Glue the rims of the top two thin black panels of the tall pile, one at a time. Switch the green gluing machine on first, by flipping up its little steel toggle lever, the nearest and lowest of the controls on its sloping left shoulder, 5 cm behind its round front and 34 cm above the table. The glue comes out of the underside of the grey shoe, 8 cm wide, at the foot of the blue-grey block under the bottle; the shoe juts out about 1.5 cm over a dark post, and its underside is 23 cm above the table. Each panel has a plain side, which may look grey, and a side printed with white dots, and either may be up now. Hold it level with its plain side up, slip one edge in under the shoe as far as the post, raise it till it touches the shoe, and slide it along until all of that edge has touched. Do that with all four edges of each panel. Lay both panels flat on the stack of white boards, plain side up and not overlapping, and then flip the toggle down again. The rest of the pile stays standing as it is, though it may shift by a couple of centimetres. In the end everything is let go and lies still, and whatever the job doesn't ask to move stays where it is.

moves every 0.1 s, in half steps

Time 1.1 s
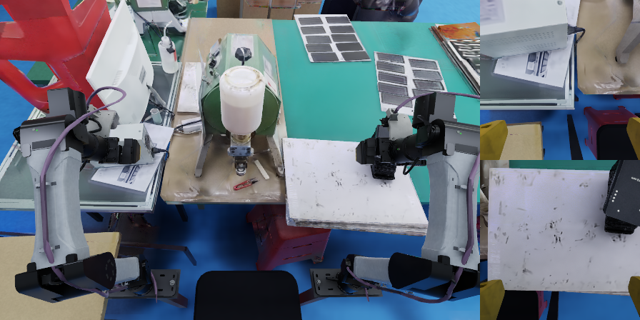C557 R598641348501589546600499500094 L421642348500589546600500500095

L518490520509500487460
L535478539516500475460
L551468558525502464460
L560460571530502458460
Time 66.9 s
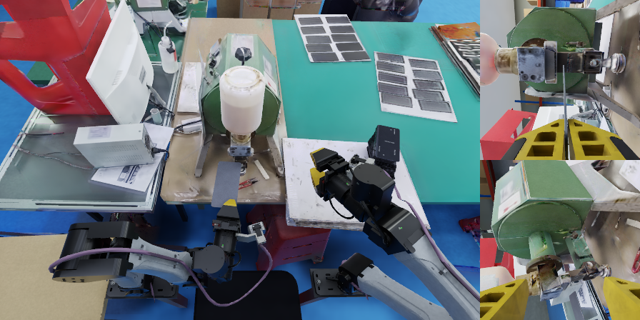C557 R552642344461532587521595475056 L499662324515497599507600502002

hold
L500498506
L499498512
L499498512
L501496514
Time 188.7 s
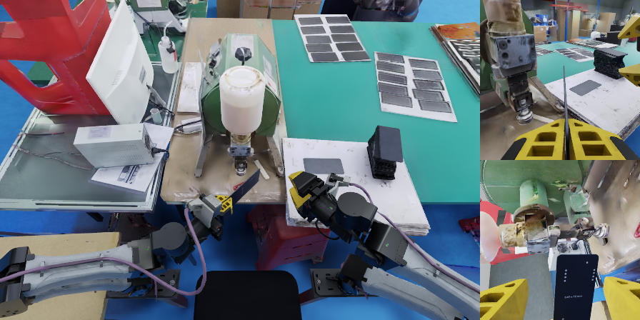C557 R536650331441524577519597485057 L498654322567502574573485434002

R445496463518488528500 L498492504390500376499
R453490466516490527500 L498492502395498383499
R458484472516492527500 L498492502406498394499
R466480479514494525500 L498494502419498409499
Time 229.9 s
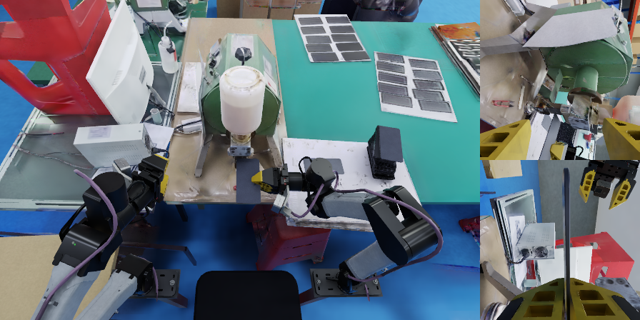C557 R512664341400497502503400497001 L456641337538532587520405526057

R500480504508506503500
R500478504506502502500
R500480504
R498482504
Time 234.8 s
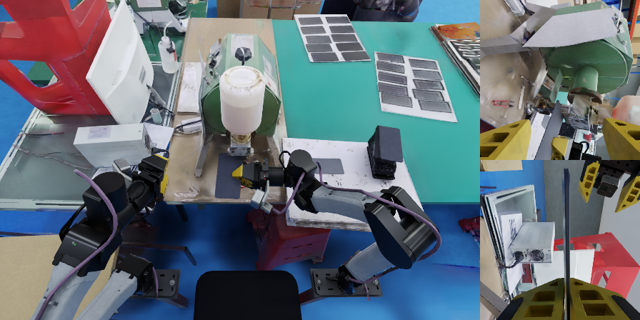C557 R498659342400502504498400496001 L456641337538532587520405526057

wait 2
R501510488
R502520478
R514524451
R526526424500502500500
R528524428
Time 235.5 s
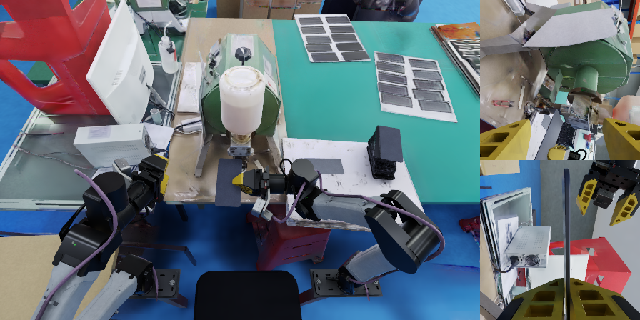C557 R499659335400498503502401489001 L456641337538532587520405526057

R548526452485516491500
R564542477473530482500
R581560489460544473500
R588572499455550466500
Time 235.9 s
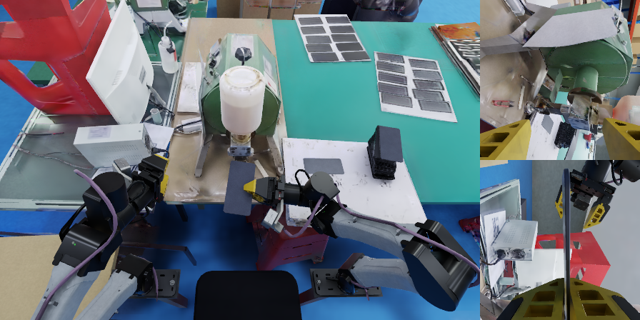C557 R507650328401493513505401485001 L456641337538532587520405526057

R591594516447554461500
R592618524439556457500
R568632526441542459500
R572640530439544459500
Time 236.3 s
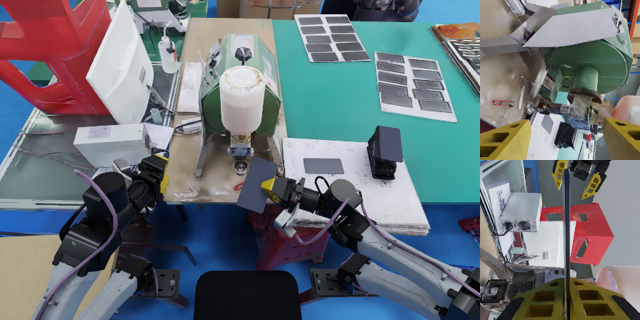C557 R518648329406499534498400492001 L456641337538532587520405526057

R552636524445532463500
R570630522445538465500
R582622523447542467500
R600624528443550467500
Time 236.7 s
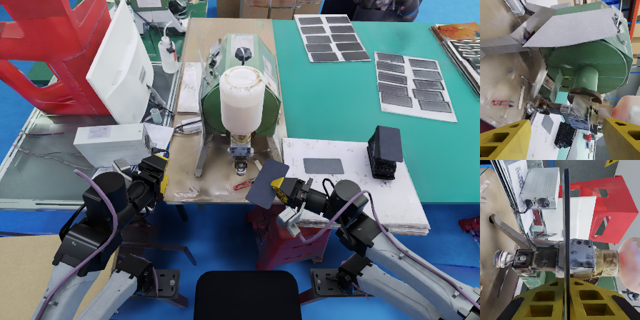C557 R527653333413511549490401503001 L456641337538532587520405526057

R604626531441554467500
R604626529439554467500
R604618525440554469500 L496500496507510513486
R609610521442556471500 L495500490512518525486
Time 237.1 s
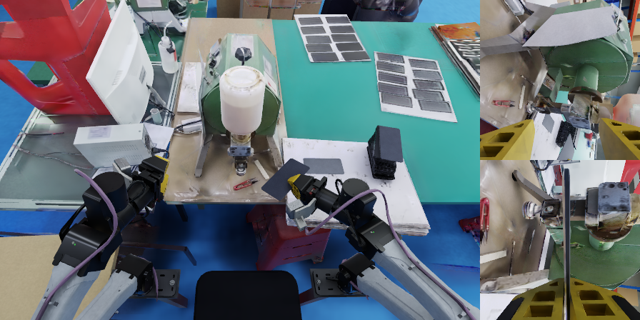C557 R540660340431526567483404520001 L456641337539532587522406525047

R609606517444556473500 L493500485517526534492
R609606513444556475500 L498502480521532540500
R611604511446556477500 L500504478521536542500
R612600507448556478500 L504504474520538544500
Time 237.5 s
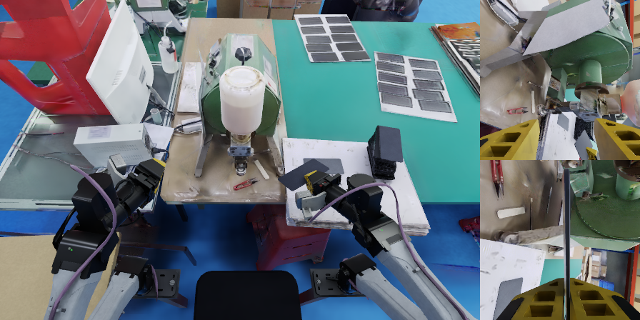C557 R555664345453539579482408535001 L453640336542531586540409513043

R610602505448554480500 L506506474520540544500
R606600501448554480500 L508502473520542544500
R595604496451548484500 L508496471522542544500
R581606489455542486500 L510494471522542544500
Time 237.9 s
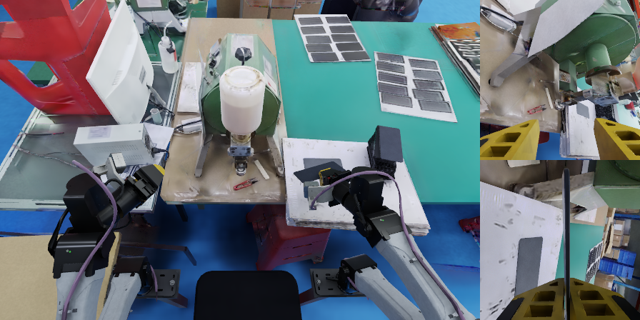C557 R568670351475552582484414549001 L452641334547532582559420497043

R562614481461532491500 L510496473522542544500
R548622474466526495500 L508500473520542544500
R535632469468518497500 L508502475521540542500
R527628468472514500500 L510500475519538538500
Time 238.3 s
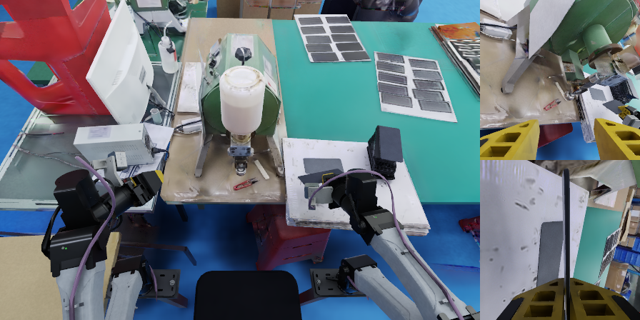C557 R573681352484558580485419557001 L451641332553535577573435480043

R520608472476512500500 L510502475515534531500
R518584473480510502500 L508500475517532532500
R516566473480510502500 L506500474519534534500
R516560471478510502500 L504500474519536538500
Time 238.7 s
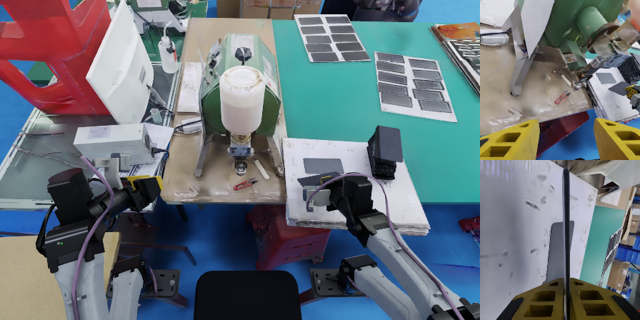C557 R573684352485557581486418556001 L450641329556539573580451465043

R517564467476510502500 L504500474521538540500
R517566465474510502500 L504502472521540540500
R517566463474508502500 L507504468521540540500
R515560467476508500500 L507502468521540538500
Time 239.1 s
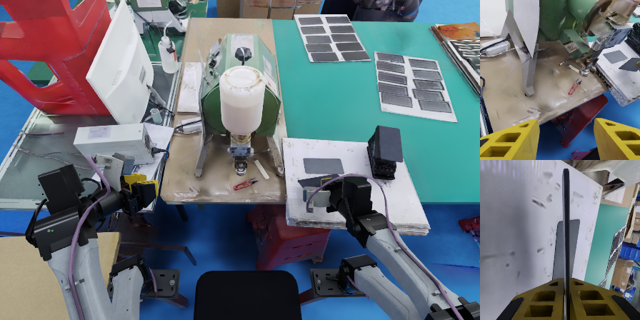C557 R574688351487560579488420559001 L448641328558544569582473449043

R510548471480506500500 L509502467521540538500
R504530478486502501500 L507500468521538538500
R503518486490500499500 L507500466519538536500
R501508492 L510500473514530523500
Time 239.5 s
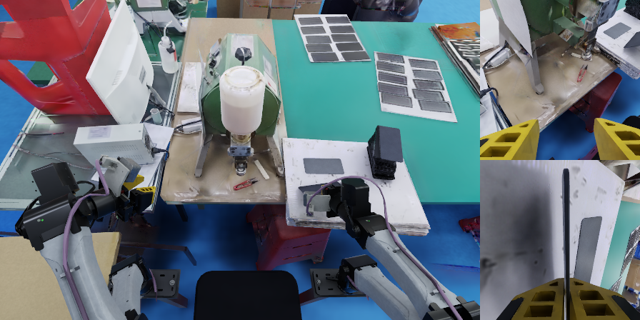C557 R575692348488566575489424565001 L447641325558550564576496435043

L512500479507520511500
L513500483502512502500
R498496502 L511498487500506498500
R498496504 L511496489498504496500
